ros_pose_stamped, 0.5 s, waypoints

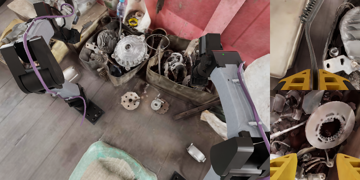R 395 -43 194, 34 6 -94, -81 -48 -32, 44. L 230 540 177, 60 14 -79, 32 -95 7, 6. Camera -9 -28 772, 30 24 -92, 62 -78 0
right_pose: {position: {x: 0.3949, y: -0.0430, z: 0.1936}, orientation: {x: -0.851, y: 0.496, z: -0.132, w: 0.113}}
right_gripper: {position: 0.0435}
left_pose: {position: {x: 0.2304, y: 0.5399, z: 0.1769}, orientation: {x: -0.931, y: -0.164, z: -0.325, w: 0.017}}
left_gripper: {position: 0.0064}

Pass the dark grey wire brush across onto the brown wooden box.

right_pose: {position: {x: 0.3973, y: -0.0475, z: 0.1962}, orientation: {x: -0.865, y: 0.469, z: -0.147, w: 0.101}}
right_gripper: {position: 0.0444}
left_pose: {position: {x: 0.2546, y: 0.6118, z: 0.1802}, orientation: {x: -0.916, y: -0.148, z: -0.370, w: 0.053}}
left_gripper: {position: 0.0000}
